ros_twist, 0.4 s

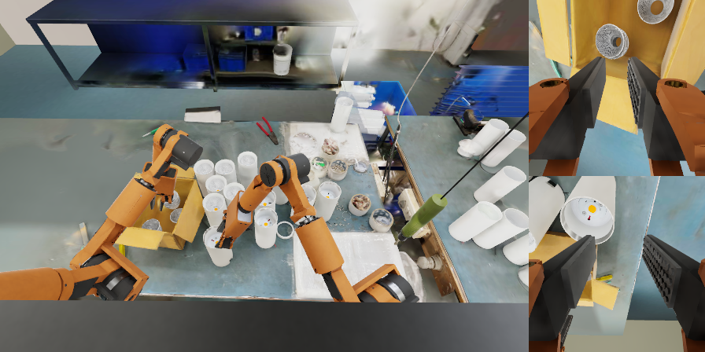R 360 127 268, 0 42 -91, -100 0 -1, 40. L 479 347 247, 0 36 -93, 0 -93 -36, 18. Base. Camera 58 1 943, 61 0 -79, 1 -100 0

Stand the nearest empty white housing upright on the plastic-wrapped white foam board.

right_twist: {linear: {x: 0.007, y: 0.007, z: -0.011}, angular: {x: 0.00, y: -0.01, z: -0.01}}
right_gripper: {position: 0.042}
left_twist: {linear: {x: 0.000, y: 0.000, z: 0.000}, angular: {x: 0.00, y: 0.00, z: 0.00}}
left_gripper: {position: 0.020}
cmd_vel: {linear: {x: 0.003, y: -0.001}, angular: {z: 0.000}}
